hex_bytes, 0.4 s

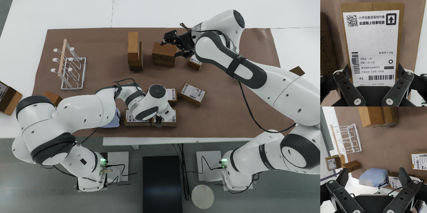R 28 766 586, -68 71 18, 68 71 -19, 88. L -17 1095 370, 0 100 0, -4 0 -100, 85. Camera 1135, -1 93 37, 100 1 0

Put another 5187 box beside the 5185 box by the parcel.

8008008008008008000008007F98008008008007CD
